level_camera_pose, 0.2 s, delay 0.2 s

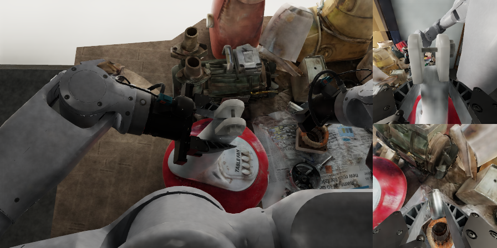R 294 735 331, -31 88 35, 75 0 66, 29. L 92 551 202, 95 31 -8, -8 -1 -100, 47. Camera 838, 3 93 37, 100 -3 0
R574684333469588535575500566029 L523638300595531492492499400047

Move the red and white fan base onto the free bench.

R574683333469588535575500566000 L524636301595530492492500400002
